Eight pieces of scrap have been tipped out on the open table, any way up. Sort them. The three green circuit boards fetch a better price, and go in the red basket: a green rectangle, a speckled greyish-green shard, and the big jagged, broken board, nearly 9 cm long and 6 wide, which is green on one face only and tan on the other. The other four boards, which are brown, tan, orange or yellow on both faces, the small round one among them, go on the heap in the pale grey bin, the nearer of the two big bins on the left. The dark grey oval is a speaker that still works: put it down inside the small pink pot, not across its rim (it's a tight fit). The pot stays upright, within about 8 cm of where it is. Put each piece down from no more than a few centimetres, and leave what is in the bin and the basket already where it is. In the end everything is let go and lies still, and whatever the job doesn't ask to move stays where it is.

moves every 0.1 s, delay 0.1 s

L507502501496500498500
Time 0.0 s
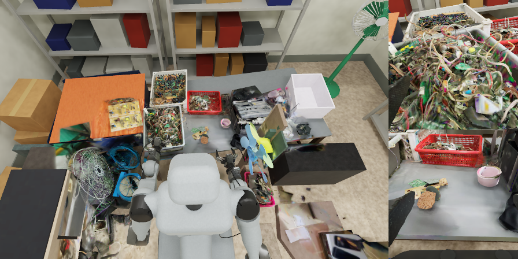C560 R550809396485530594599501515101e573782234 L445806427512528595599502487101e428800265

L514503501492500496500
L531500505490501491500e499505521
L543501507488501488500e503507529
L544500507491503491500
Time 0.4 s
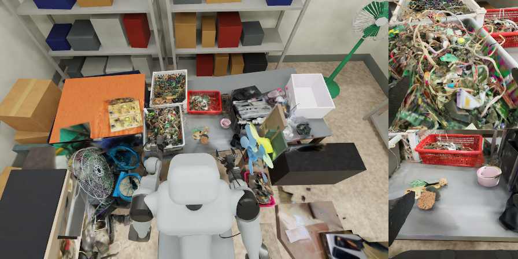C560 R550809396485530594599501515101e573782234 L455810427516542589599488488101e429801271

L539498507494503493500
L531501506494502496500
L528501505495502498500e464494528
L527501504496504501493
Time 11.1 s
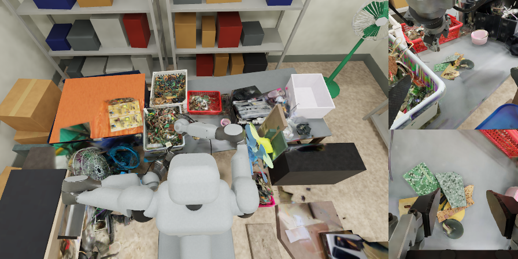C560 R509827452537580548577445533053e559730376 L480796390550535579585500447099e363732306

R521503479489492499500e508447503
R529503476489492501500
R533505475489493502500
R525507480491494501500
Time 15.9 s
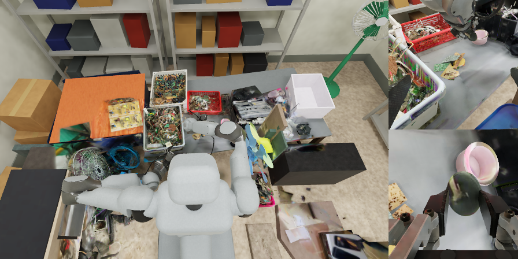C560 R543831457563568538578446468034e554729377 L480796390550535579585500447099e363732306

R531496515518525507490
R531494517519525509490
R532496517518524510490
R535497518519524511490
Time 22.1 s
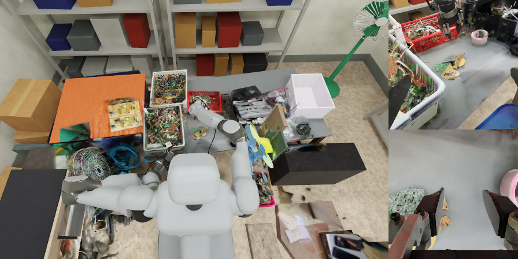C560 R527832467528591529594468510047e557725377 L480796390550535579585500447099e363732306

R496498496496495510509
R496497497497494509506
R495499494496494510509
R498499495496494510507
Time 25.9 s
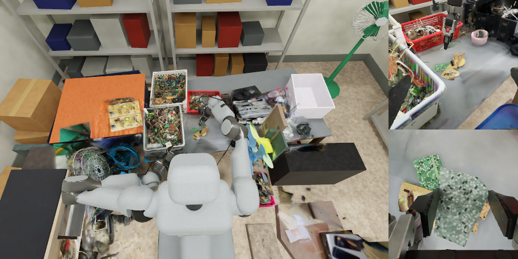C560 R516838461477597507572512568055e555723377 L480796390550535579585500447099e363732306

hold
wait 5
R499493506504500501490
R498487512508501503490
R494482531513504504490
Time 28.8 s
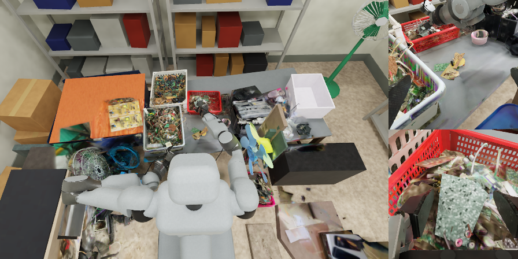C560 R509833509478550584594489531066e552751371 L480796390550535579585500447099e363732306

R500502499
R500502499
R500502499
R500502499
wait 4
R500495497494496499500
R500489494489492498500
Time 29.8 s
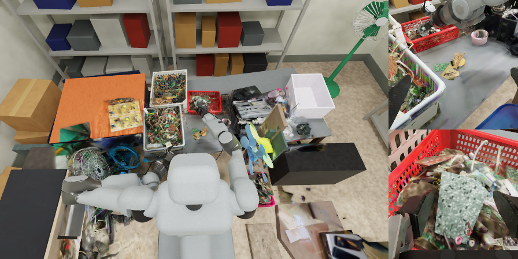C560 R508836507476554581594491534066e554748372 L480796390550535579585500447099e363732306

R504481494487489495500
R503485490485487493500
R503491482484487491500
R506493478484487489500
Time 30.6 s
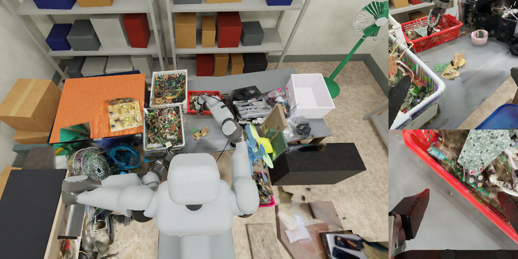C560 R514831484482591537576489564079e557726377 L480796390550535579585500447099e363732306

R507502446488499490517e509460501
R506502448490501494512
R514504448492501495511
R515505448493502498506
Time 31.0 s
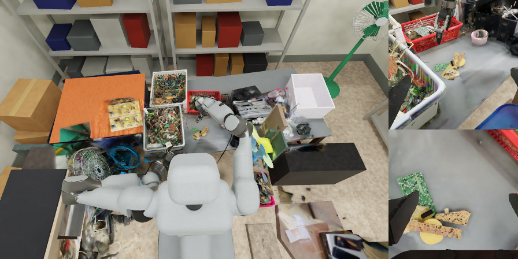C560 R517832463492597523576491564097e562712376 L480796390550535579585500447099e363732306

R510505455495501501500
R503503463498498502500
R500501479e508486496
R499499492e498491499
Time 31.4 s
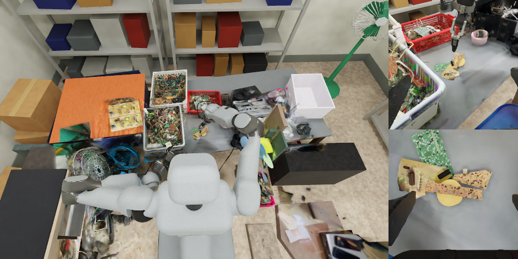C560 R520834449490598519577495564100e570705375 L480796390550535579585500447099e363732306

R499498500
hold
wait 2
R499515500499500499500
R499530500
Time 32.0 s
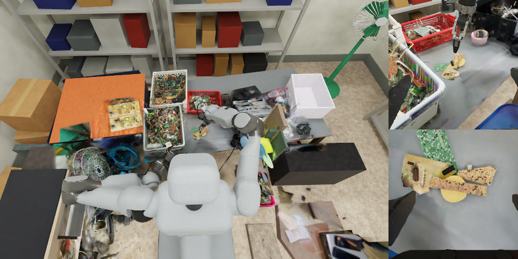C560 R520835450491598519576495564100e568706375 L480796390550535579585500447099e363732306

R500538497498500498500
R502537497
R501527501
R502521500
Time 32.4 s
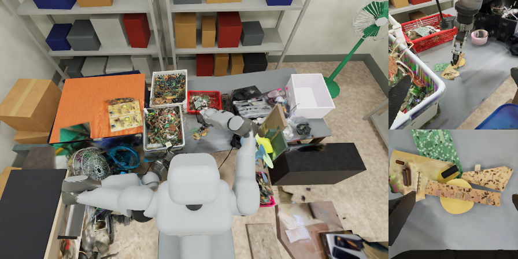C560 R520849449492598517576495565100e564714376 L480796390550535579585500447099e363732306

R501512501
R500508500
R500504500
R501502499
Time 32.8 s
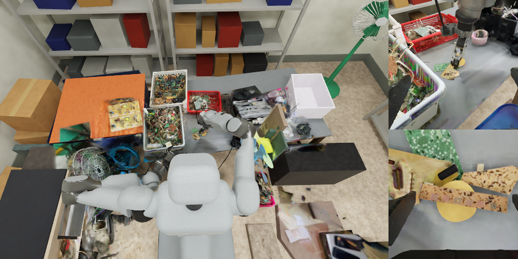C560 R520852449492598517576495564100e563718377 L480796390550535579585500447099e363732306

R501501499499500500460
R501501499499500500460e494498501
R501501500500500499460e494497501
R501501500500500499460
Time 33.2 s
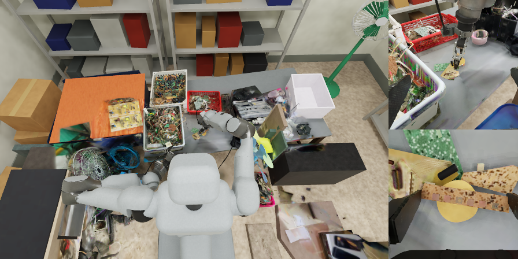C560 R520852449492598516576495564090e562717377 L480796390550535579585500447099e363732306

R500496499500500500460
R500492499
R501480500
R501471500
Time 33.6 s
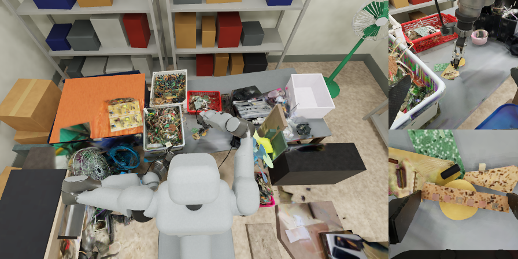C560 R520849448493598516576495565090e563714376 L480796390550535579585500447099e363732306

R499467501
R498469500
R500482499
R500494500
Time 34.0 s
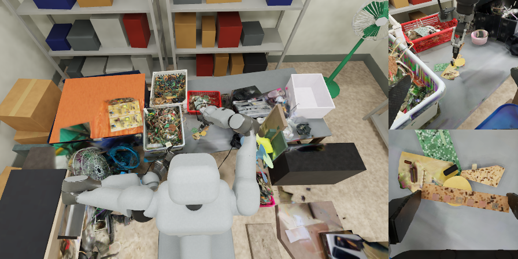C560 R519837449492598517576495564090e565707376 L480796390550535579585500447099e363732306

hold
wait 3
R497495499501505502490
R493488498502510505490
R482481496503514509490
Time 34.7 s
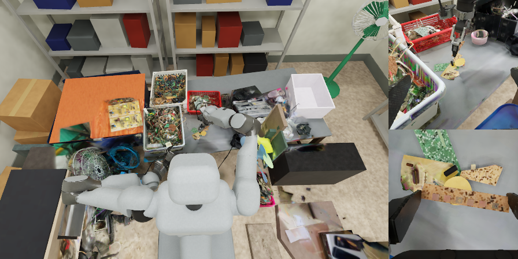C560 R518836448491598518581497558090e567705375 L480796390550535579585500447099e363732306

R473478495504517511490
R463478491503518512490
R458478490501518513490
R454477490499517510490
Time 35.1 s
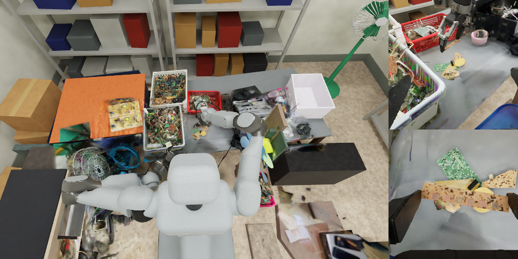C560 R505827446481594527594510533090e572702374 L480796390550535579585500447099e363732306

R453477491497516507490
R449478491495512503490e490520506
R452480493494511500490e485528507
R455486494494510502490
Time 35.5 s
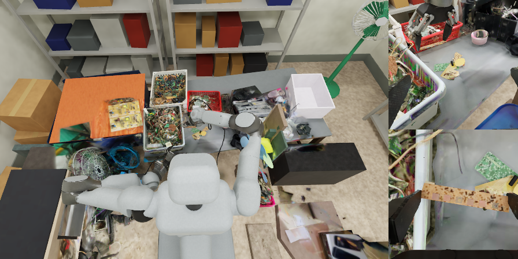C560 R488820443483596524598515511090e568707375 L480796390550535579585500447099e363732306

R462489496496508500490
R463492496497511501490e484541504
R453494492497515505490e480543503
R450499488497517510490
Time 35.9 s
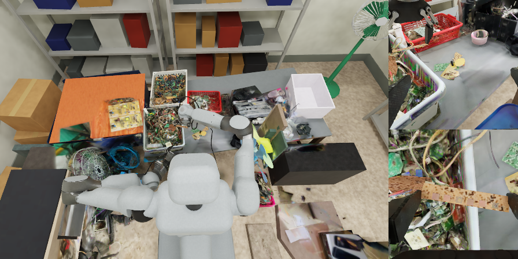C560 R472816441486596522598516494090e561719377 L480796390550535579585500447099e363732306

R452502489499518513490
R463512492500520514490e496545495
R465519489499519515490e500557491
R478523487496514512490
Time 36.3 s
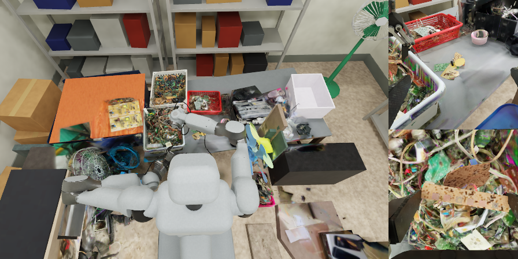C560 R456820438474592528588535467090e557733376 L480796390550535579585500447099e363732306

R490518493497509509490
R496510499499505505490e503527492
R500507499e500527492
R497503498499500501514
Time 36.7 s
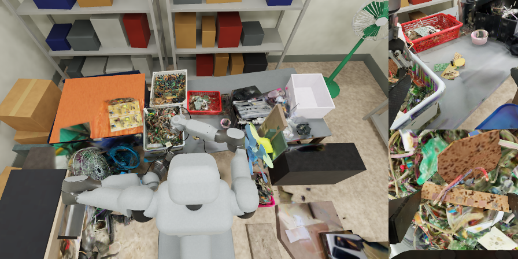C560 R454825437470591529582540459090e558745373 L480796390550535579585500447099e363732306

R497501499499500500510
R498500499500500500508e497510497
Re499510496
R498501498
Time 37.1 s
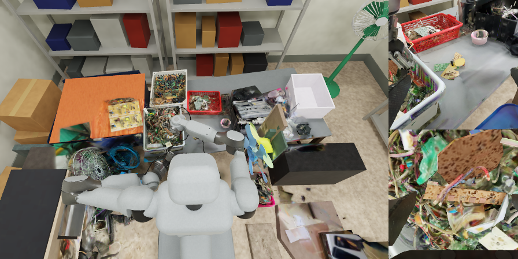C560 R453825437469591528582540459099e557749372 L480796390550535579585500447099e363732306

hold
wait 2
R503493501502493496500
R506486502504486492500
R510483507507480488500
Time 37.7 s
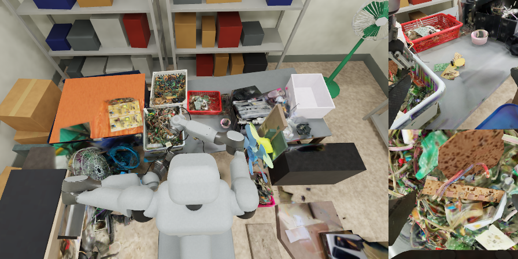C560 R454823436472592527588536468099e557748372 L480796390550535579585500447099e363732306

R512486510509476485500e496485505
R515490511509475484500e496487504
R514492509507475485500
R519493512507475485500
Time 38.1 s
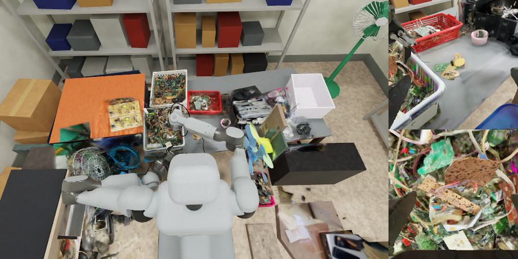C560 R460819439482594529598517507099e556741374 L480796390550535579585500447099e363732306

R521494513506474485500
R526496512504477487491
R530496512503481489491
R529497509501486494484e505432506
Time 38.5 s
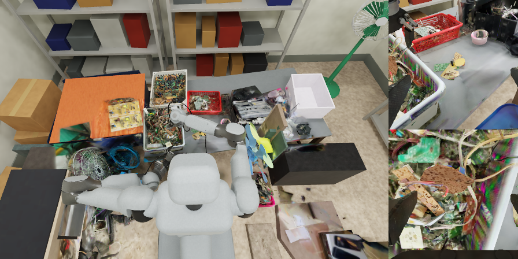C560 R467819441487595528591500541092e557729376 L480796390550535579585500447099e363732306

R532495512502490495489
R537498509500494498484
R538500505497496500489
R548504505496497502484e525472494
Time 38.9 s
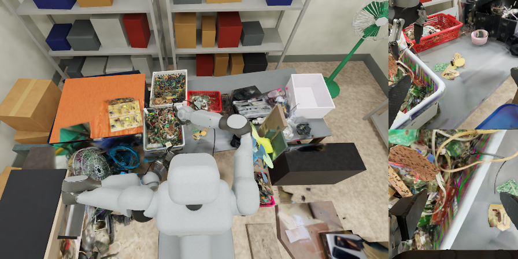C560 R480818444486596525586500551074e563711376 L480796390550535579585500447099e363732306

R555507505497497504489
R559516504499495501486
R554521501501492498491e525493493
R548524499502488495495e511490496
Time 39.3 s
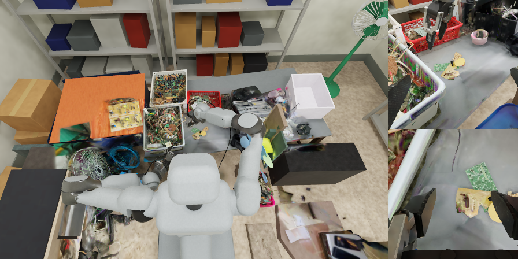C560 R501823445481596522581502559058e574706374 L480796390550535579585500447099e363732306

R552525503503485491500
R542519504501487490500
R532513504499490490500
R515505503499495495500e485492502
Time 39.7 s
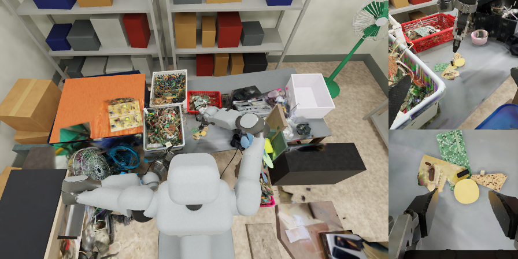C560 R518832446490597520567491574057e575704373 L480796390550535579585500447099e363732306

R505501502e490492501
R503498503
R501498502
R500498501
